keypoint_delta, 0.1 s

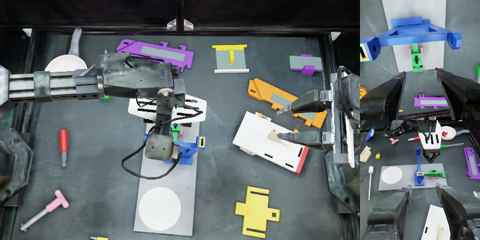R 175 562 198, -87 49 11, 12 -2 99, 34. L -30 716 263, -1 100 1, -99 -1 12, 42. Camera 868, -1 94 35, 100 1 0

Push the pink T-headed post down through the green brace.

R500500500499501496500500505 L470453443506500506495500492
